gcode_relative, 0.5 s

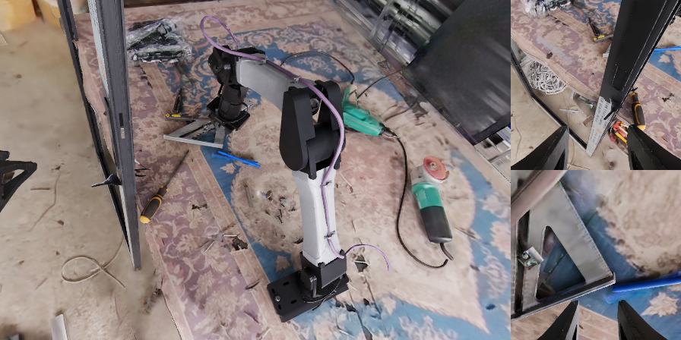R 461 -193 70, 5 6 -100, -82 -57 -8, 26. L 310 198 297, 60 -56 -57, -68 -74 2, 39. Camera 22 23 675, 40 -36 -84, -38 -90 20

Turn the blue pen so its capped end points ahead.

T1 G91 G1 X-28.7 Y-18.3 Z-4.3 A3.7 B3.2 C-19.4 S25.8
T2 G91 G1 X0.0 Y0.0 Z0.0 A0.0 B0.0 C0.0 S38.0
